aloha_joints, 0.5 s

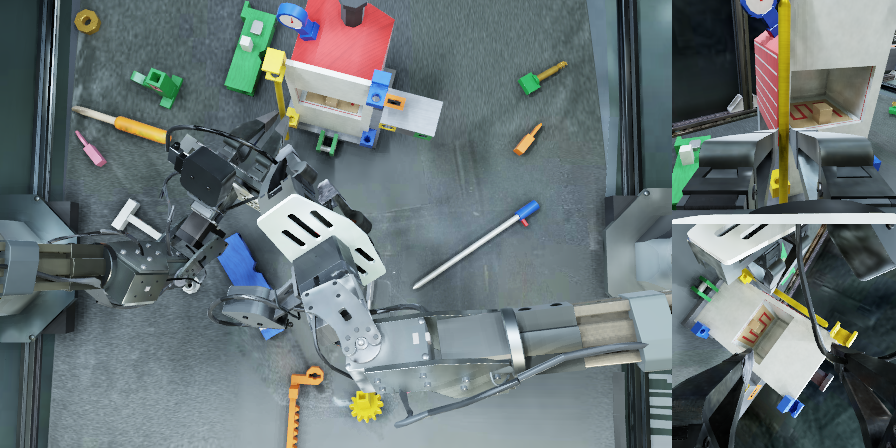R joints 10 21 -7 -54 73 -16, 94 34 217, 74 27 -61, 42 53 74, 59. L joints -1 20 48 120 71 -162, 180 77 115, 82 -56 -12, -56 -83 2, 7. Camera 2 -2 719, 8 1 -100, -1 -100 -1
[-0.012, 0.357, 0.833, 2.088, 1.240, -2.824, 0.12, 0.168, 0.359, -0.117, -0.941, 1.276, -0.283, 0.98]

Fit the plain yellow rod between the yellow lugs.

[-0.010, 0.331, 0.828, 2.085, 1.226, -2.817, 0.00, 0.168, 0.359, -0.117, -0.941, 1.276, -0.283, 0.99]
